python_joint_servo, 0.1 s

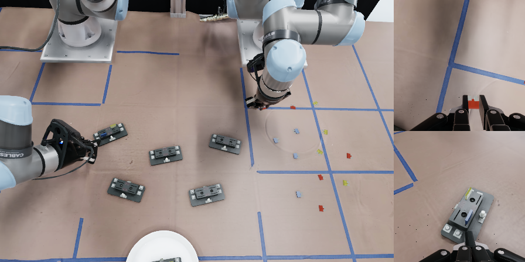R joints 80 -55 95 -87 -72 -162, 469 -239 20, -60 42 -68, 57 82 0, 0. L joints -90 -94 -123 -69 98 163, 364 272 86, -29 13 -95, -23 95 21, 16. Camera 871 14 798, -50 6 -86, 2 100 6
right.servo_j([1.394, -0.961, 1.666, -1.523, -1.261, -2.835])
right.gripper.move(0.000)
left.servo_j([-1.578, -1.645, -2.149, -1.201, 1.705, 2.852])
left.gripper.move(0.016)

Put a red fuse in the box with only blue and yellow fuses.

left.servo_j([-1.658, -1.700, -2.086, -1.180, 1.722, 2.752])
left.gripper.move(0.000)
